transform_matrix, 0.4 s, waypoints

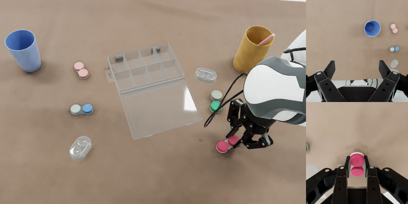R 343 -232 30, -12 23 -97, -87 -49 -1, 28. L 522 417 356, -4 0 -100, -2 -100 0, 87. Camera 6 -5 711, 54 -2 -84, 4 -100 5
right matrix: 0.471 -0.874 -0.121 0.343 -0.843 -0.487 0.229 -0.232 -0.259 -0.005 -0.966 0.030; gripper: 0.028
left matrix: 0.999 -0.022 -0.039 0.522 -0.021 -1.000 0.002 0.417 -0.039 -0.001 -0.999 0.356; gripper: 0.087

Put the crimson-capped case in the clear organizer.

right matrix: 0.807 -0.591 0.009 0.428 -0.591 -0.807 -0.007 -0.177 0.012 0.001 -1.000 0.106; gripper: 0.000
left gripper: 0.088
